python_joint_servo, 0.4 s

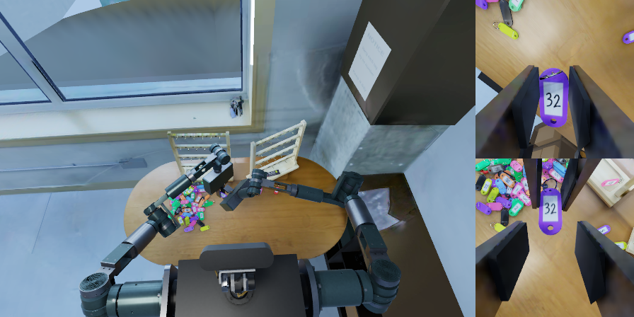R joints -26 85 15 -88 48 74 31, 447 35 224, 34 38 -86, 74 -68 -1, 33. L joints -140 -106 144 -59 -44 108 -106, 481 73 199, -24 0 -97, 71 -68 -17, 20. Camera -95 -11 1415, 53 -1 -85, -5 -100 -2
right.servo_j([-0.452, 1.487, 0.260, -1.540, 0.840, 1.286, 0.540])
right.gripper.move(0.033)
left.servo_j([-2.439, -1.842, 2.508, -1.035, -0.761, 1.892, -1.842])
left.gripper.move(0.020)

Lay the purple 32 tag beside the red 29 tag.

right.servo_j([-0.451, 1.486, 0.258, -1.537, 0.843, 1.281, 0.530])
right.gripper.move(0.040)
left.servo_j([-2.451, -1.851, 2.506, -1.019, -0.767, 1.887, -1.828])
left.gripper.move(0.017)
